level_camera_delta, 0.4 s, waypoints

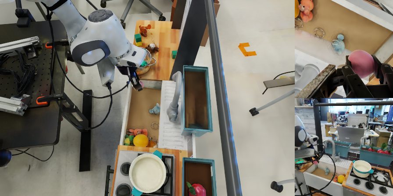R -43 706 421, 27 96 -11, -32 20 92, 34. Camera 779, 0 89 46, 100 1 0

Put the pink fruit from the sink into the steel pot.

R481470629508445524466
